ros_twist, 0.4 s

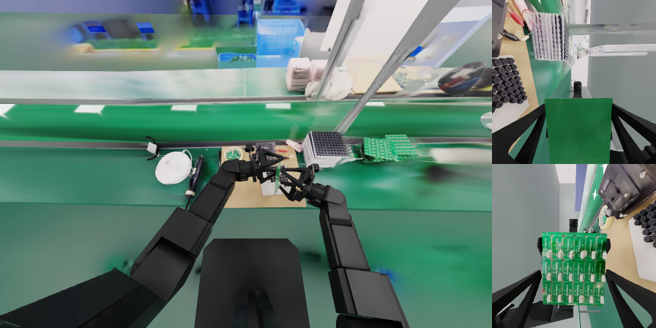R 442 -94 146, 47 88 0, 0 0 -100, 99. L 490 -84 145, 14 -99 -3, 2 -3 100, 97. Base. Camera 216 27 632, 50 0 -87, 0 -100 0

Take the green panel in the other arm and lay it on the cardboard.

right_twist: {linear: {x: -0.009, y: -0.026, z: 0.009}, angular: {x: 0.01, y: -0.04, z: 0.06}}
right_gripper: {position: 0.100}
left_twist: {linear: {x: -0.004, y: -0.003, z: 0.004}, angular: {x: -0.01, y: -0.01, z: -0.02}}
left_gripper: {position: 0.080}
cmd_vel: {linear: {x: 0.000, y: 0.000}, angular: {z: 0.000}}
